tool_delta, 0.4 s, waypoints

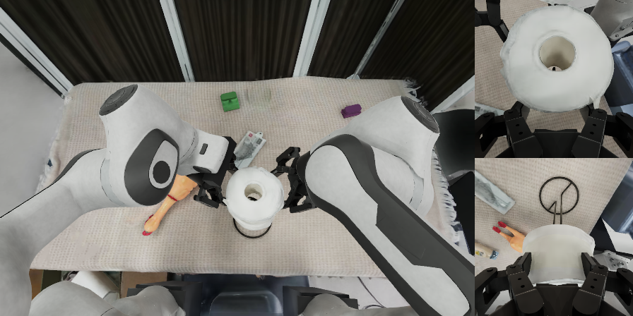R 77 600 178, -51 86 -7, 19 3 -98, 63. L -34 602 186, 45 88 -14, -32 1 -95, 63. Camera 888, -3 92 40, 100 3 0

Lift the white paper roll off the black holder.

R518460416498502503499 L574431464500499497499
